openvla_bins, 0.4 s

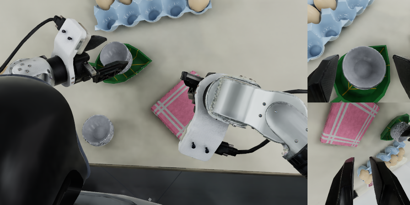R 74 -16 680, -16 -7 98, -92 -35 -18, 19. L -77 -93 803, 77 -35 53, 61 65 -45, 68. Camera 727, -24 -38 -89

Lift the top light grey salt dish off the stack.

128 128 128 128 128 128 61 114 182 106 132 134 139 212
